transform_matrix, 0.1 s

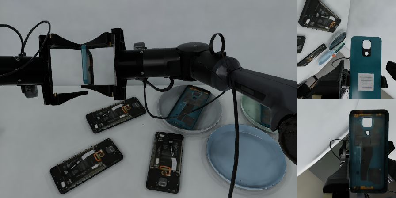R 458 144 210, 15 98 -16, -65 -2 -76, 76. L 481 170 184, 42 -86 -31, 66 5 75, 96. Camera 27 20 524, 72 -1 -69, -1 -100 0
right matrix: 0.747 -0.648 0.150 0.458 -0.218 -0.024 0.976 0.144 -0.629 -0.761 -0.159 0.210; gripper: 0.076
left matrix: 0.628 0.658 0.416 0.481 0.515 0.051 -0.856 0.170 -0.584 0.752 -0.307 0.184; gripper: 0.096

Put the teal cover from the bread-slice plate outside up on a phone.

right matrix: 0.748 -0.647 0.151 0.458 -0.218 -0.025 0.976 0.144 -0.627 -0.762 -0.159 0.210; gripper: 0.066
left matrix: 0.623 0.651 0.435 0.487 0.530 0.058 -0.846 0.161 -0.575 0.757 -0.309 0.184; gripper: 0.095
